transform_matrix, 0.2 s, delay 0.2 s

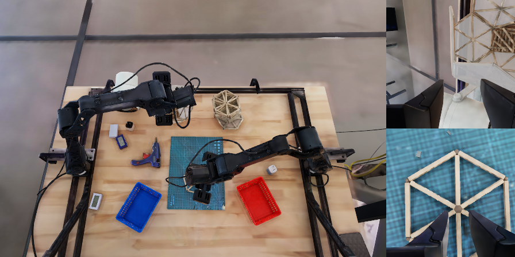R -50 -11 24, 10 33 -94, 97 -25 2, 18. L 221 124 216, 67 7 -74, -74 -2 -67, 33. Camera -305 15 1054, 42 0 -91, -1 -100 0
right matrix: 0.233 0.967 0.102 -0.050 0.910 -0.254 0.327 -0.011 0.342 0.016 -0.939 0.024; gripper: 0.018
left matrix: 0.057 -0.741 0.669 0.221 -0.998 -0.016 0.067 0.124 -0.039 -0.672 -0.740 0.216; gripper: 0.033

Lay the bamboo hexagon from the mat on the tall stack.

right matrix: 0.230 0.968 0.101 -0.055 0.911 -0.251 0.326 -0.031 0.341 0.017 -0.940 0.015; gripper: 0.022
left matrix: 0.057 -0.741 0.669 0.221 -0.998 -0.015 0.067 0.124 -0.040 -0.672 -0.740 0.216; gripper: 0.034
